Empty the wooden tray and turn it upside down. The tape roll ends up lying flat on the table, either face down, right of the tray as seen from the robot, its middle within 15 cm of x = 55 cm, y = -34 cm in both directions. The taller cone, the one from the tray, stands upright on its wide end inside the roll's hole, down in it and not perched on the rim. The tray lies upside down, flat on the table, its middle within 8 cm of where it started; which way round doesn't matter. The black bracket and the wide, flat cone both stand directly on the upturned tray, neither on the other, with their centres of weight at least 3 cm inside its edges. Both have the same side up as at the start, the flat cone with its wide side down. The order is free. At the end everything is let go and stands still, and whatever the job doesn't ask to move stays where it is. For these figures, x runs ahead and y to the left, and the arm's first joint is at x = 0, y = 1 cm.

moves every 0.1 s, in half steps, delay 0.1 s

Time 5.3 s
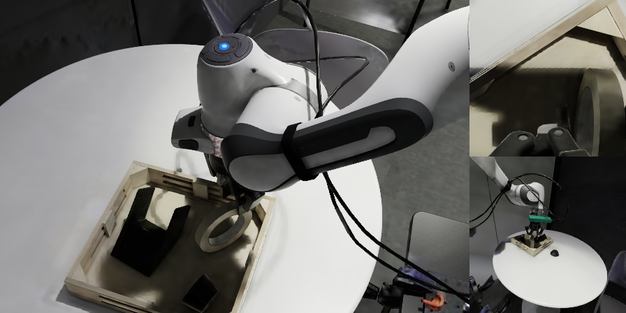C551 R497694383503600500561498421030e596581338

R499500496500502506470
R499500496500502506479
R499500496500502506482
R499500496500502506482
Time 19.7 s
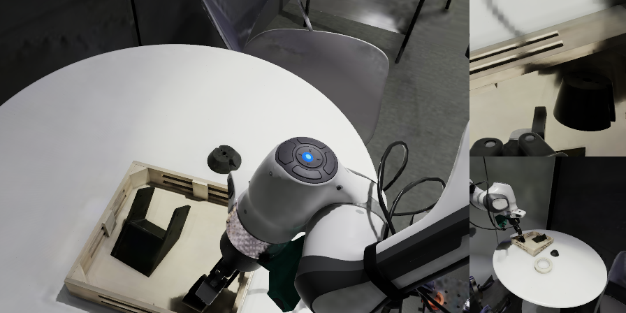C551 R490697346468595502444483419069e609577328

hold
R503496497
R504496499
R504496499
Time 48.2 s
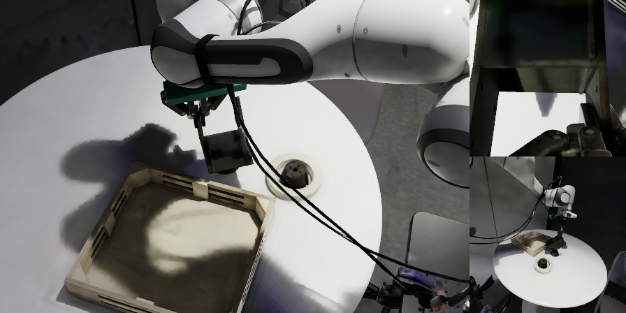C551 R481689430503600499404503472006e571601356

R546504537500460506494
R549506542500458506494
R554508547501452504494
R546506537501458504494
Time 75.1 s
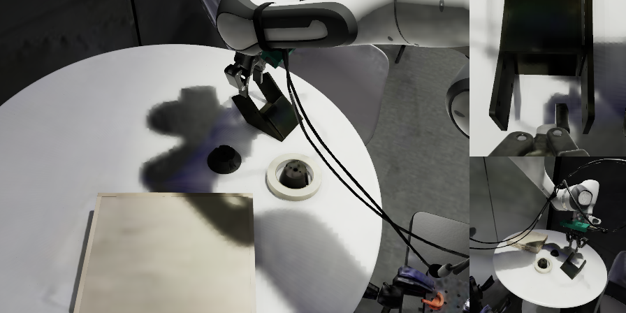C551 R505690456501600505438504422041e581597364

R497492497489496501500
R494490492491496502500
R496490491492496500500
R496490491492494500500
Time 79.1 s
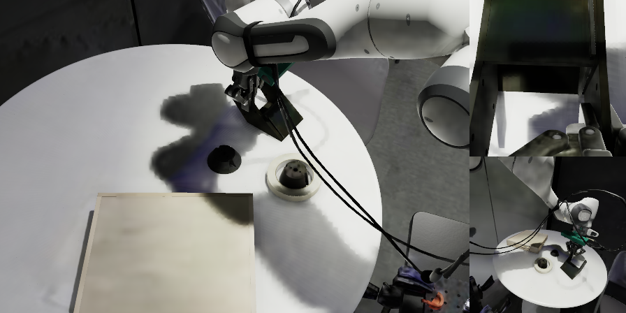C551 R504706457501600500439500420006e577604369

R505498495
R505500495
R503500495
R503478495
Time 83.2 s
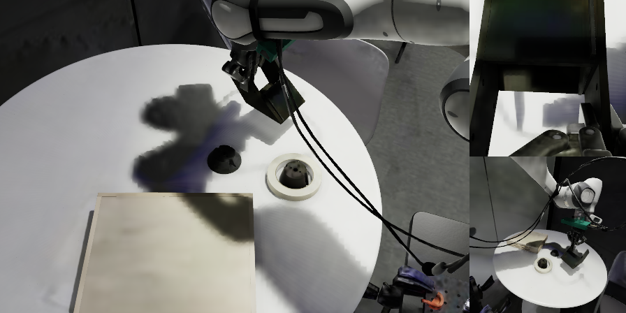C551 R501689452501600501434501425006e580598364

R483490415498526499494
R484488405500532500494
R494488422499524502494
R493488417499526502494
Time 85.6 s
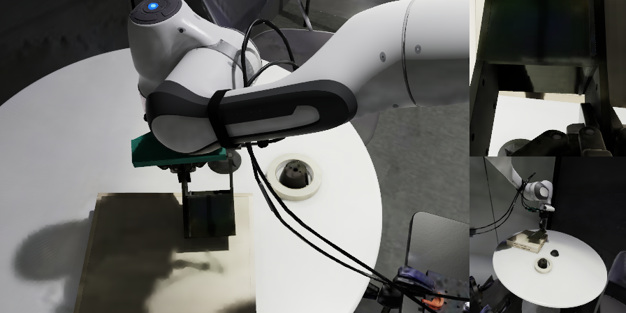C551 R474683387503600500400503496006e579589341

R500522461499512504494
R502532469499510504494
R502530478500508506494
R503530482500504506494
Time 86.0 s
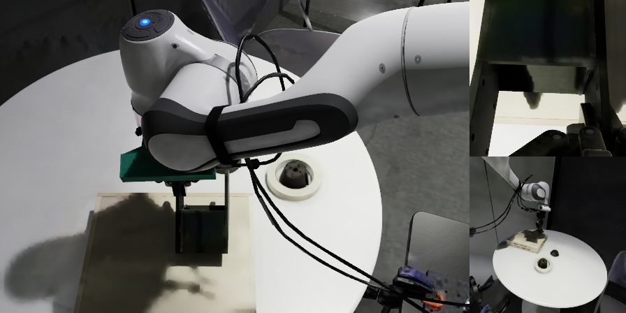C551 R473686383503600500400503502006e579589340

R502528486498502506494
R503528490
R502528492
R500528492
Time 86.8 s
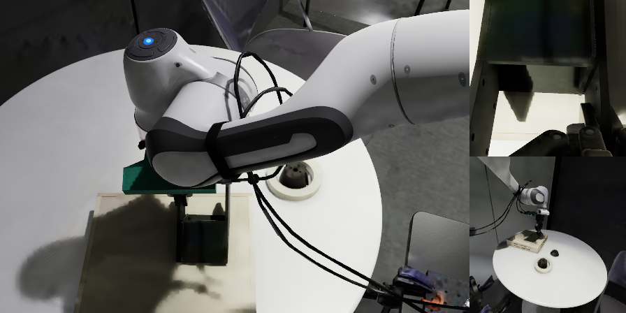C551 R473692383503600500400503503006e578590340

R499508489498500506530
R499506489498500506530
R501506490499502504528
R502504492499502504519
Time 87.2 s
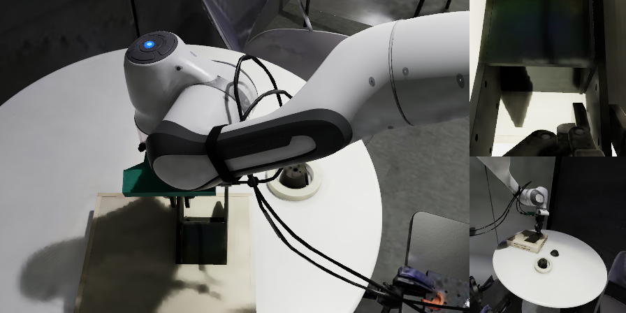C551 R473692382502600500400502503026e578590340

R504504493499502504510
R504504493
R504504493
R506504493
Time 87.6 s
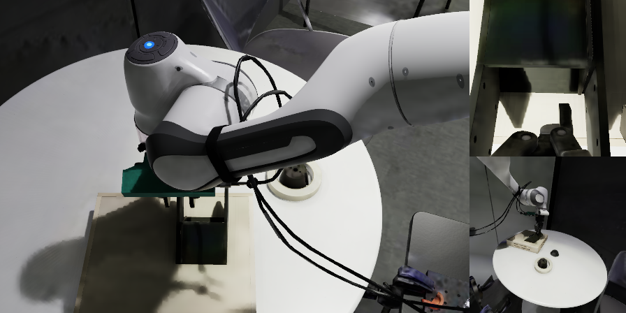C551 R473692382502600501400502503036e578590340

R506504493
R506504493
R504504493
R504504493
R506502493
R506500493
R506498493
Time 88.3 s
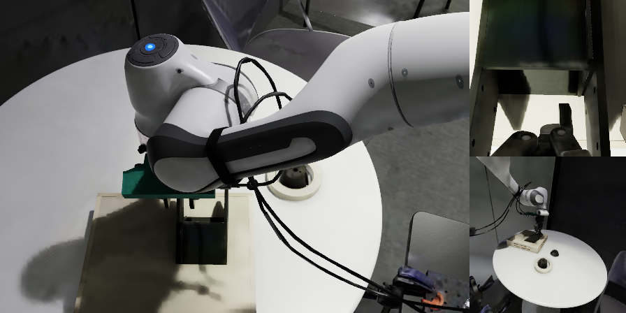C551 R473693382501600501400501503036e578590340

R506498493
R506498493
R505498495
R507498498
R504498499
hold
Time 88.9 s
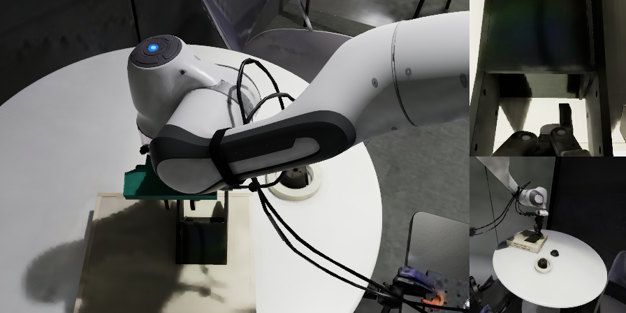C551 R473693382501600500400501503036e579589340

hold
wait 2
R500466500
R500432500498498499500
R503414513498484499510
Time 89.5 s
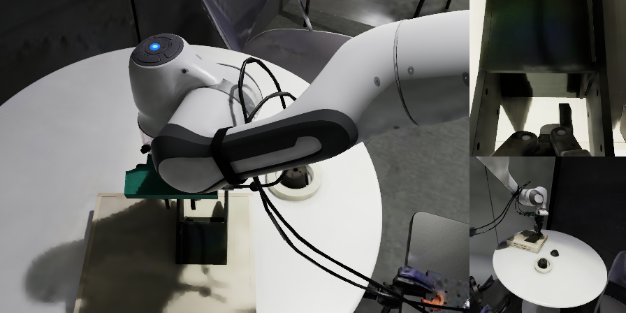C551 R473691382500600500400500503036e580589340

R507408527499468498510
R510434542499454498507
R512462551499444496500
R512492555500440494500
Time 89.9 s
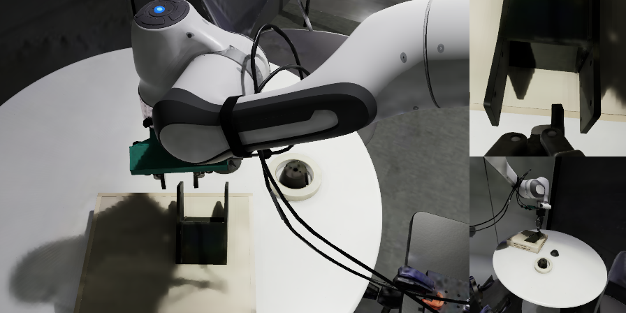C551 R474679386498600500401498487046e583587340

R511506554500438494500
R507518553500438494500
R502524554502438494500
R500530556502438494500
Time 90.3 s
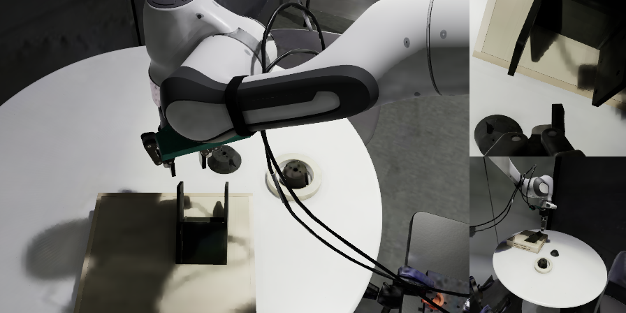C551 R477680394498600499410498457046e584587343

R495534559502436494500
R492538562501436496500
R491538564503436497500
R489540565502438499500
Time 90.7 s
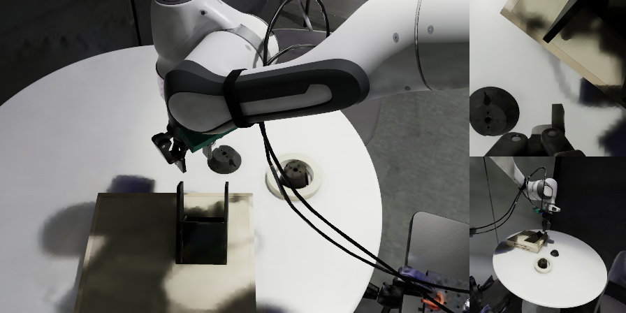C551 R479684400500600499424499435046e582589346

R490540563502438499500
R490538563502436499500
R489538565502436499500
R491540566502436499500
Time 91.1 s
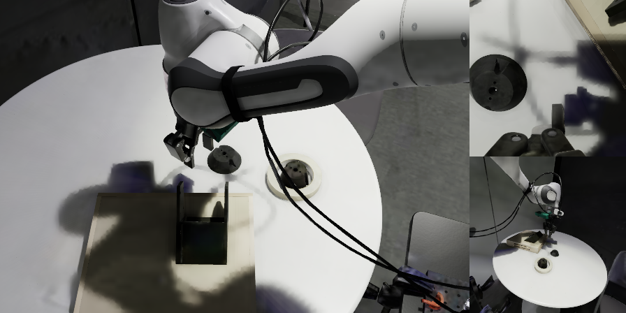C551 R480689407500600499445499416046e580591349

R491544566502438499500
R491552566502438499500
R491558566502438499500
R487546550502454499500
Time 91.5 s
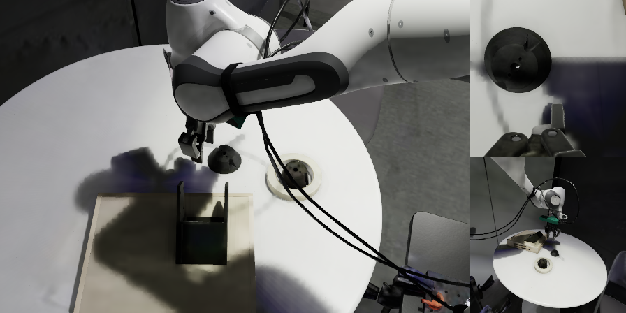C551 R482695415500600499471499404046e579593353

R485546548502458499500
R484542543502460499500
R485540542502462499500
R488538538502468499500
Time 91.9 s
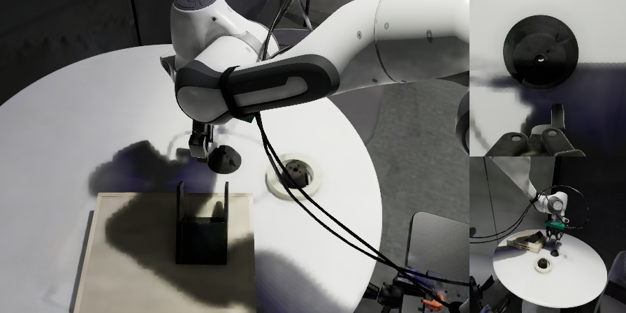C551 R482700419500600499488499401046e577596356

R486534536502472499500
R487530534502474499500
R486526531502476499500
R486526529502478499500
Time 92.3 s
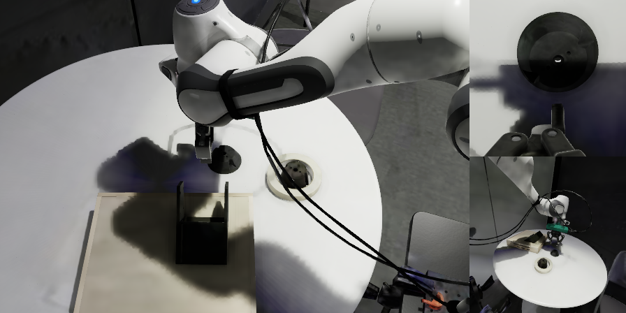C551 R483704422500600499498499400046e576598358

R486526529502480499500
R488526530502480499500
R487522527502484499500
R488518524502486499500
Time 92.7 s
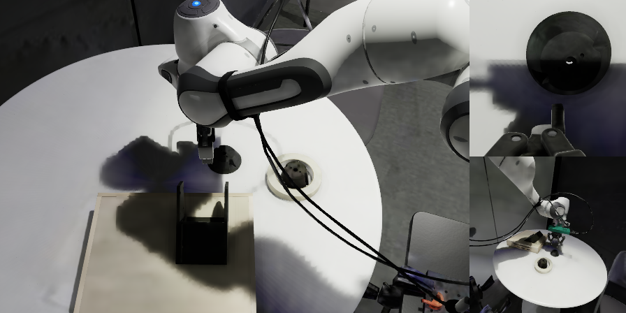C551 R483706423500600499505499400046e575599359

R486514521502490499500
R485512519502492499500
R485510519502492501500
R487510519502492501500
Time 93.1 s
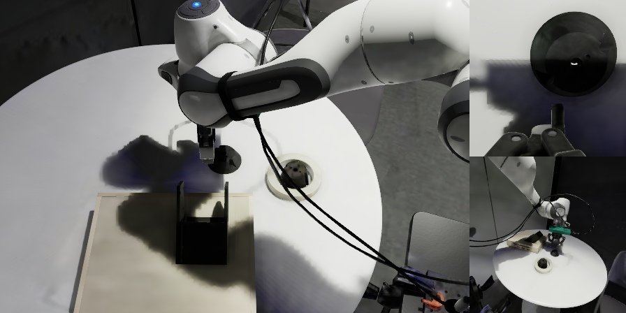C551 R483706424500600499506499400046e575599360

R487510517502492499500
R489512518502492499500
R488512515502492499500
R488512515502492499500
R488512515502494499500
R489512518502494499500
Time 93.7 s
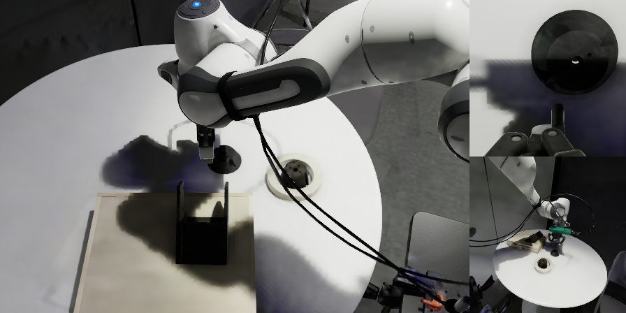C551 R482706424500600499507499400046e575599360

R490510516
R490508514
R492506514
R493506513
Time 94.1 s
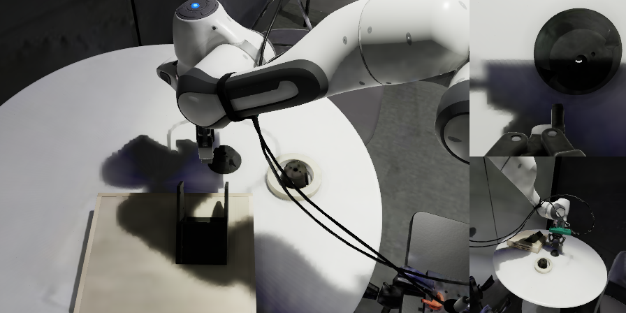C551 R482707425500600500508500400046e575600360

R493506511
R496506509
R496504509
R496504509
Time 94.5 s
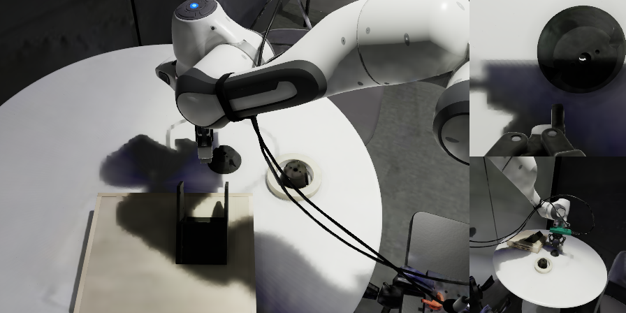C551 R481707425500600500508500400046e574601361

R496504509
R498504508
R498504508
R498504508
R498522508
R498540508
R498554508
R498562508
R500548506
R500530506
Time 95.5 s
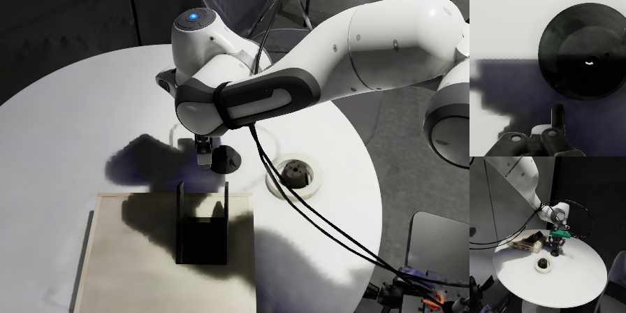C551 R481715426500600500508500400046e572603362

R525512521
R549502535
R572500550
R589498554
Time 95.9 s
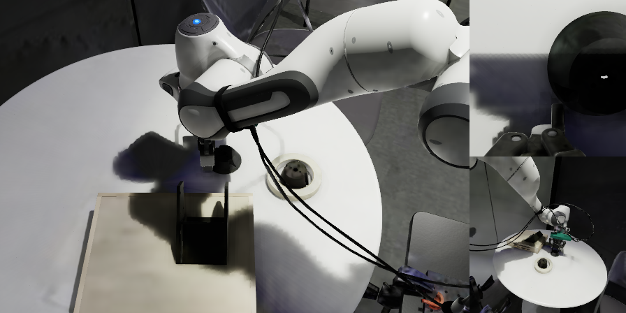C551 R484717430500600500508500400046e573603364

R579496537
R580494533
R581492530
R569492522
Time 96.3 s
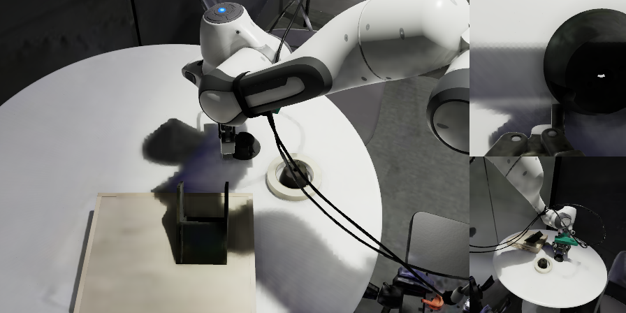C551 R494717438500600500508500400046e577602366

R576492526
R581492531
R568492524
R575492528
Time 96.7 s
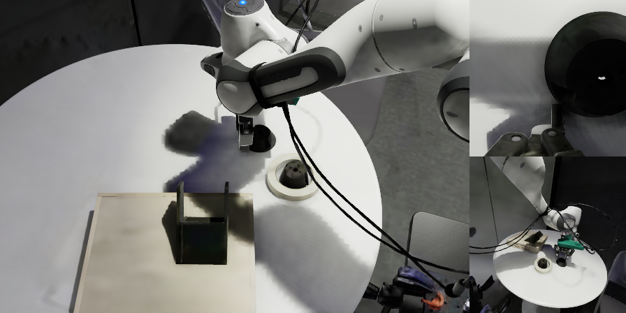C551 R504717444501600500509500400046e580600367

R579492531
R566492524
R571492527
R575492530
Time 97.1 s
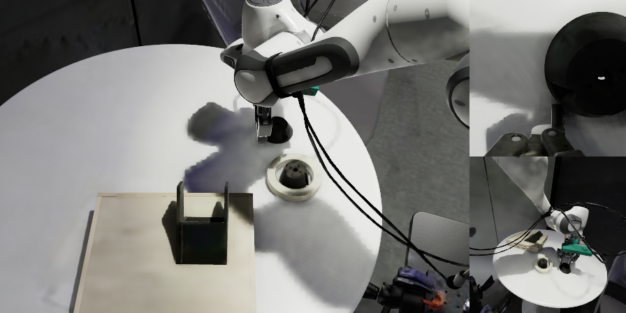C551 R513717450502600501509501400046e583598368

R562494523
R570494527
R573492529
R560492522
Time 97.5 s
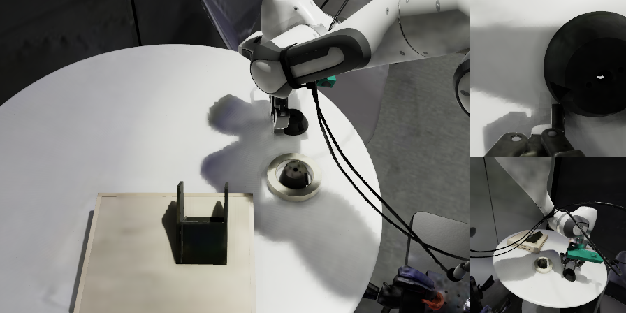C551 R523717456502600501509501400046e586597370

R568492526
R571494529
R559494520
R560494522
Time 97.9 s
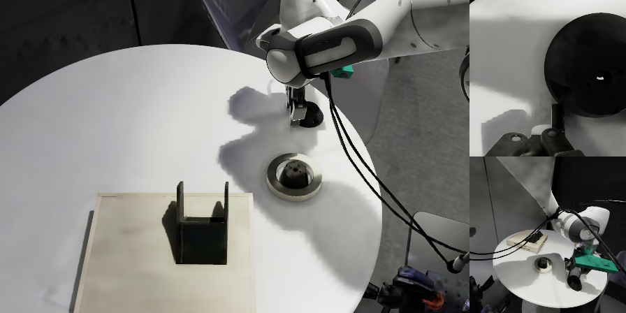C551 R532717462502600501509501400046e589597372

R560494522
R544494514
R528494503497500503538
R512494493497500503538
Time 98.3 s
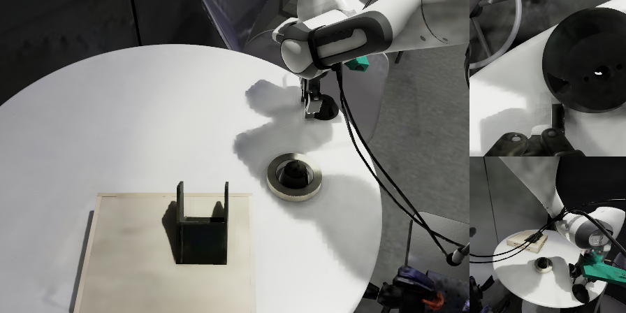C551 R540717466502600501509501400049e591597373

R504494486497500503535
R502494486497500503526
R502494486497500503518
R502494486497500503509
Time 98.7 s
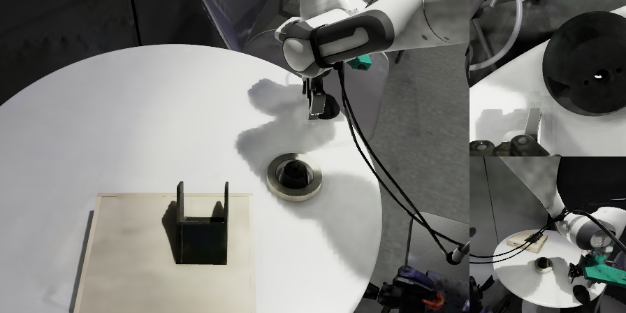C551 R540717467502600501509501400084e592597373

R502494486
R502494486
R501494488
R503494490
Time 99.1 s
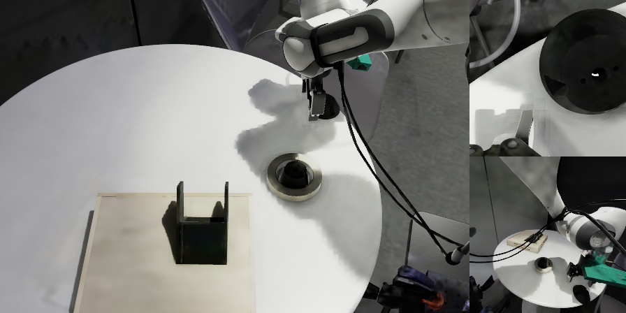C551 R540717466501600500509500400084e592597373

R503496495
R503498497
R503498497
R508500502498512501500
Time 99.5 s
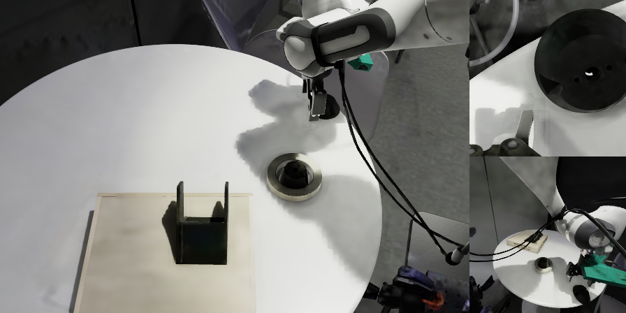C551 R540716465501600500509500400084e592596372

R511502507494524500500
R516504510489538501500
R517508515488548499500
R516508517486552498500
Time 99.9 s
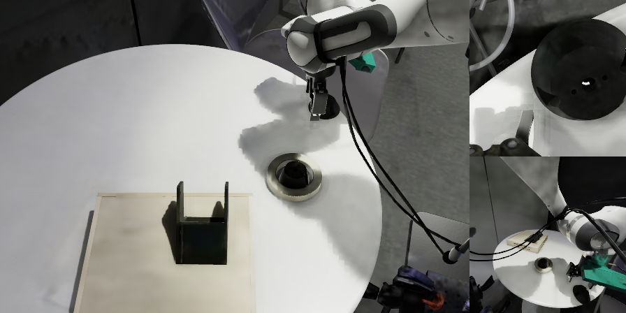C551 R542716465499600497496497400084e592596373

R513508520486554498500
R513508522485554500500
R515508522485554500500
R515508521485556502500
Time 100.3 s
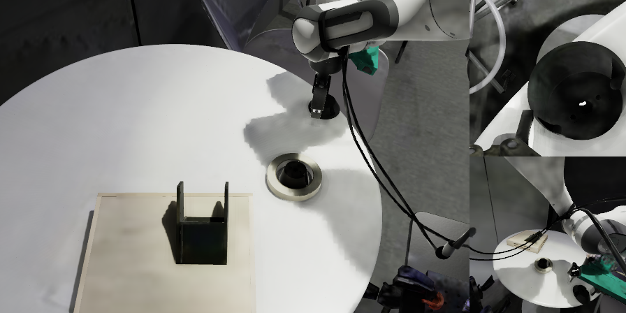C551 R545716466496600492472491404084e593597374

R514508518485556502500
R512508516485556502500
R510506515485554502500
R507512512487546501500
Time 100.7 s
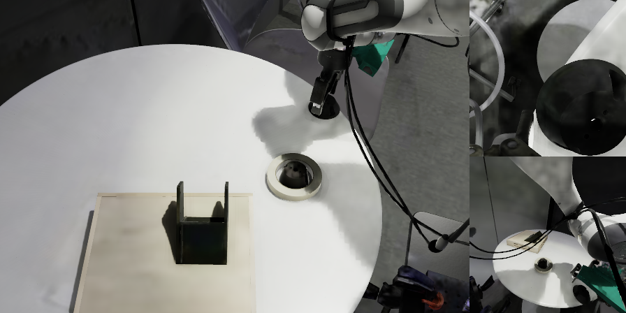C551 R548716467490599488449484416084e594597375

R503518511487536501500
R501522511490528499500
R498522508492520500500
R497518510494514498500
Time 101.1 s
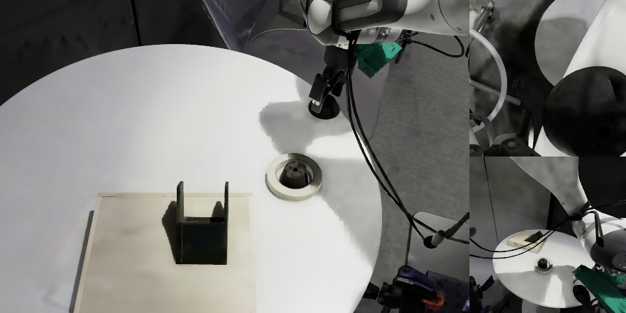C551 R549717467486598486438480424084e595598376

R497512510495510497500
R497510512497508497500
R497508512497506497500
R497508512497506497500
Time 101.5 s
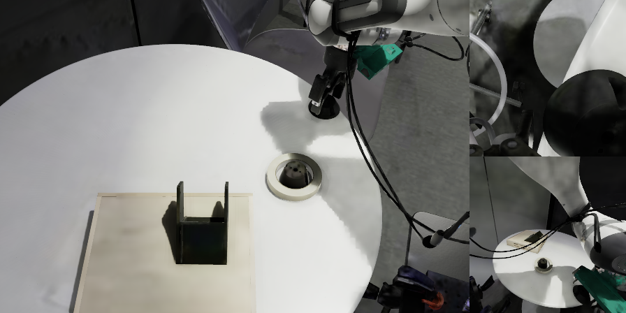C551 R549718467486598486437480425084e595598377

R497508512497506497500
R497508512497506497500
R497508512497506497500
R497508512497506497500
R497508510
R498508508
R498506506
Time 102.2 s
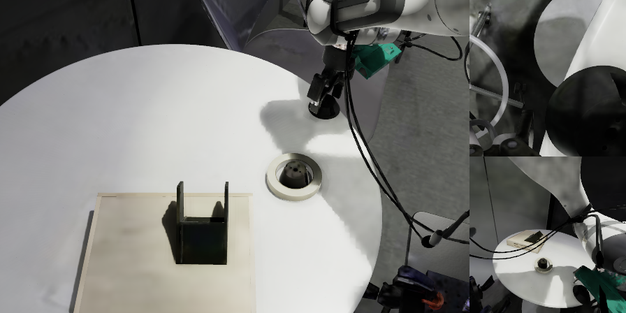C551 R548718468486598485435480427084e594599377

R501502502
hold
hold
hold
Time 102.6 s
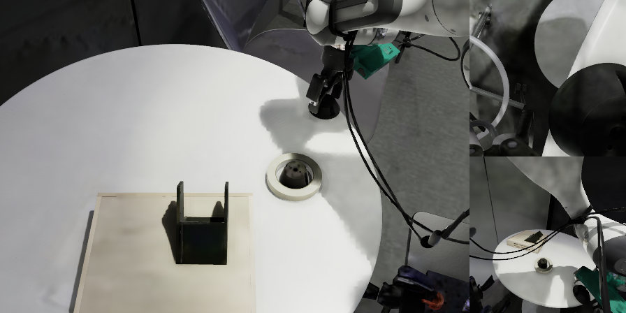C551 R548719469486598485435480427084e594600378

R505498495
R508498492
R508498492500498500460
R506498493500498500460
R506498493500498500460
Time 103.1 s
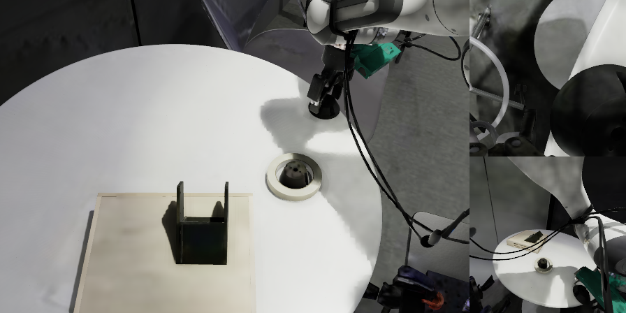C551 R549719469486598485435479427072e594600378

R504498493500498500460
R504500491500498500460
R504500491500498500460
R504500491500498500460
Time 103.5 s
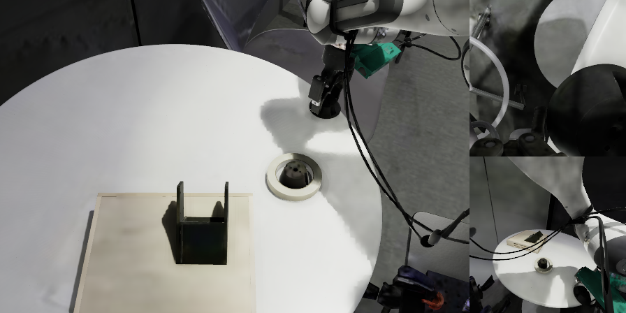C551 R549719469486598485435479427069e594599378

R504500491
R504500491
R504500491
R504500491
R506474493
R505450495
R507430498
R508418502
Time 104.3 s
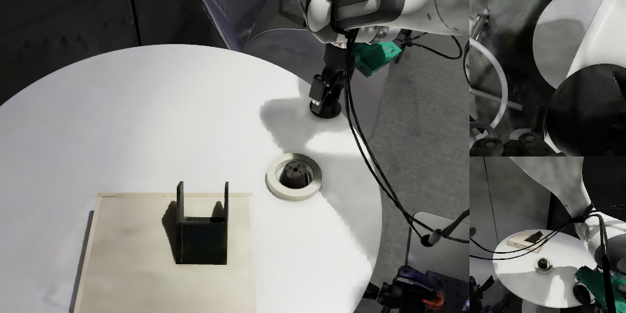C551 R549716468486598484435478427069e595598377

R509434504
R507456504
R507478506
R505492505
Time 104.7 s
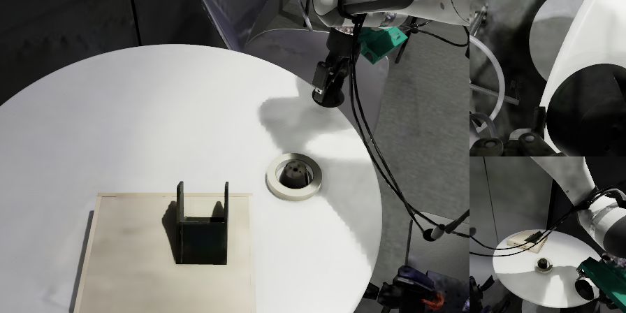C551 R549708468485597484436478427069e597595374

R505496505
R505496505
R505496505
R505496505
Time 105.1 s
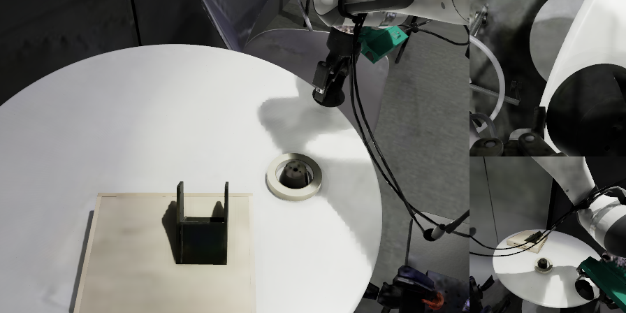C551 R550708468485598484436478426069e597595374

R500496506
R500494506
R498494506
R498494506
R498494506
R498494506
R499496504
